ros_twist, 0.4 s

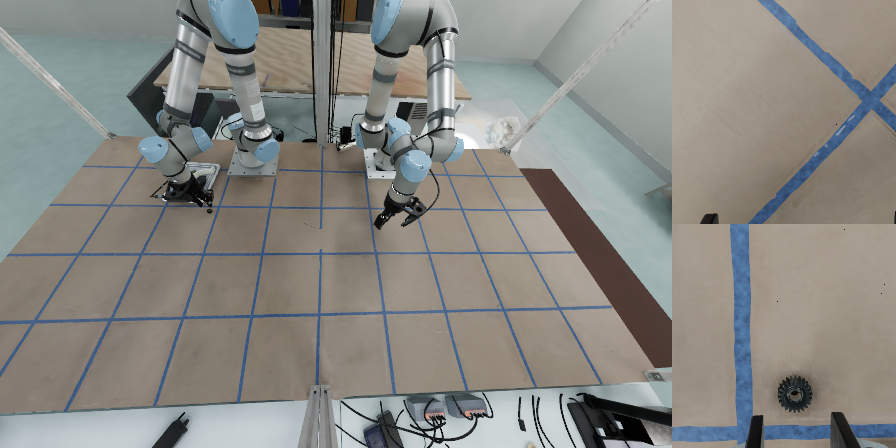R 333 -518 50, 0 0 -100, 0 -100 0, 38. L 467 258 133, 0 0 -100, 68 -73 0, 88. Camera 866 9 805, -50 7 -86, 3 100 6

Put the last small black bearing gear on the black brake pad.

right_twist: {linear: {x: 0.016, y: -0.004, z: -0.034}, angular: {x: 0.00, y: 0.00, z: 0.00}}
right_gripper: {position: 0.038}
left_twist: {linear: {x: 0.000, y: 0.000, z: 0.000}, angular: {x: 0.00, y: 0.00, z: 0.00}}
left_gripper: {position: 0.088}
